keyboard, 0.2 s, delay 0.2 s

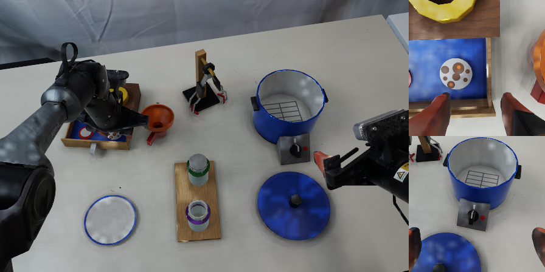R 246 547 304, -27 65 72, 94 1 34, 99. L -191 687 426, 3 99 15, 99 -1 -12, 43. Camera 743, 0 86 52, 100 0 0

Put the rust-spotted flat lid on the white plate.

L> a3 f5 w3 x1
